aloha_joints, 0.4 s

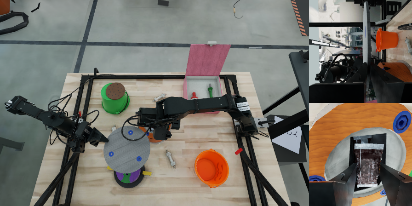R joints 4 123 118 -70 11 -84, 7 14 171, 18 26 -95, 6 96 27, 30. L joints -22 16 8 8 -3 90, -90 215 238, -34 -94 0, 0 0 -100, 4. Camera -254 5 919, 44 1 -90, -1 -100 -2
[-0.383, 0.284, 0.141, 0.148, -0.048, 1.574, 0.05, 0.070, 2.149, 2.053, -1.226, 0.185, -1.459, 0.37]

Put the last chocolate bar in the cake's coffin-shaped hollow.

[-0.383, 0.284, 0.141, 0.148, -0.048, 1.574, 0.00, 0.069, 2.140, 2.023, -1.201, 0.182, -1.462, 0.24]
